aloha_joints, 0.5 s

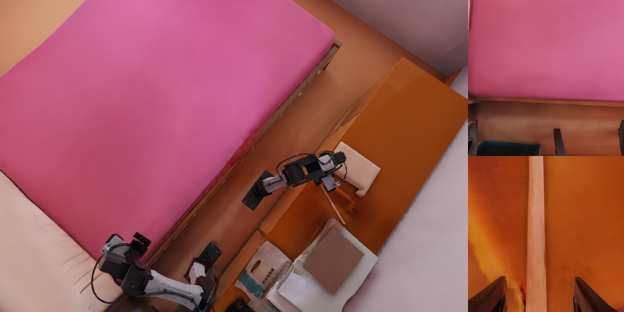R joints -120 111 59 -36 28 83, -230 -466 351, -42 21 -88, 41 91 2, 48. L joints 14 76 99 -83 5 12, 275 281 678, 50 3 -87, 1 -100 -3, 98. Camera 56 -87 1728, 12 -15 -98, -79 -62 0
[0.242, 1.330, 1.726, -1.451, 0.089, 0.208, 1.00, -2.101, 1.935, 1.025, -0.625, 0.486, 1.452, 0.49]

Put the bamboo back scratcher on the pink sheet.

[0.242, 1.330, 1.726, -1.451, 0.089, 0.208, 1.00, -2.123, 1.986, 0.988, -0.512, 0.479, 1.422, 0.48]
